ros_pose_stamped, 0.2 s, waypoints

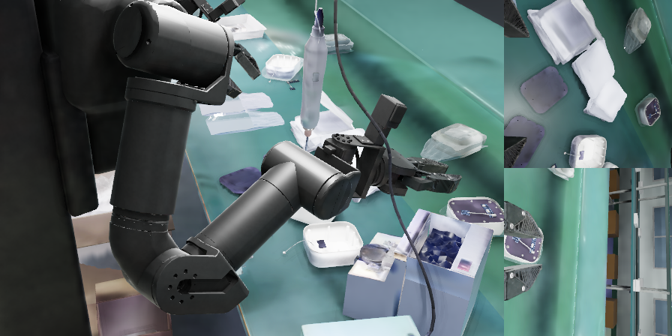R 477 -339 158, 93 -20 -30, -21 -98 -1, 34. L 387 151 165, 38 -59 -71, -83 -55 1, 108. Camera -357 -933 754, 48 71 -51, 83 -56 0
right_pose: {position: {x: 0.4768, y: -0.3387, z: 0.1575}, orientation: {x: 0.801, y: -0.088, z: 0.588, w: 0.060}}
right_gripper: {position: 0.0344}
left_pose: {position: {x: 0.3871, y: 0.1512, z: 0.1646}, orientation: {x: 0.815, y: -0.437, z: 0.334, w: 0.183}}
left_gripper: {position: 0.1080}

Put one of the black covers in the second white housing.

right_pose: {position: {x: 0.4762, y: -0.3382, z: 0.1555}, orientation: {x: 0.803, y: -0.083, z: 0.587, w: 0.062}}
right_gripper: {position: 0.0336}
left_pose: {position: {x: 0.3730, y: 0.1377, z: 0.1678}, orientation: {x: 0.794, y: -0.502, z: 0.289, w: 0.183}}
